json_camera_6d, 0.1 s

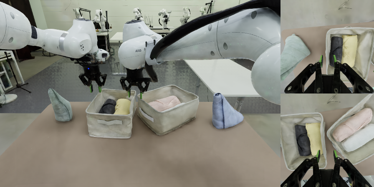R -25 8 777, 0 78 62, 99 9 -11, 54. L -238 -21 834, -1 79 61, 100 3 -3, 40. Camera 556, 0 -88 -48
{"right": {"position": [-0.025, 0.008, 0.777], "rotation": [0.137, -0.614, 0.777, 0.991, 0.085, -0.108], "gripper": 0.054}, "left": {"position": [-0.238, -0.021, 0.834], "rotation": [0.040, -0.612, 0.790, 0.999, 0.032, -0.026], "gripper": 0.040}}

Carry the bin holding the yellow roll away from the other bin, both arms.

{"right": {"position": [-0.034, 0.011, 0.774], "rotation": [0.098, -0.615, 0.783, 0.995, 0.057, -0.080], "gripper": 0.053}, "left": {"position": [-0.242, -0.022, 0.834], "rotation": [0.039, -0.615, 0.787, 0.999, 0.027, -0.028], "gripper": 0.041}}
